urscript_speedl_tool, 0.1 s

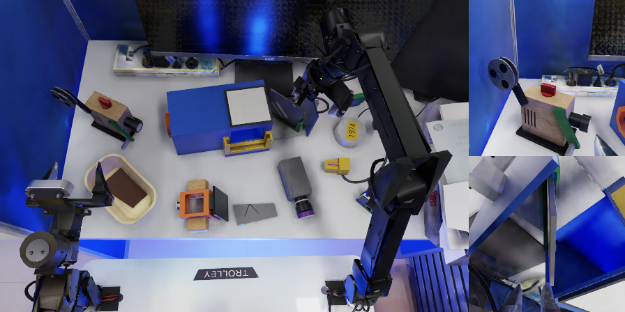R 175 700 452, -28 94 21, -59 1 -81, 15. L -313 684 240, 0 1 100, 100 0 0, 88. Camera 856, 2 93 37, 100 -3 0

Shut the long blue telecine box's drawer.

speedl(in_tool([0.089, -0.085, -0.013, -0.16, -0.23, 0.06]), a=5) # right
rq_move(229) # right
speedl(in_tool([0.000, 0.000, 0.000, 0.00, 0.00, 0.00]), a=5) # left
rq_move(0) # left
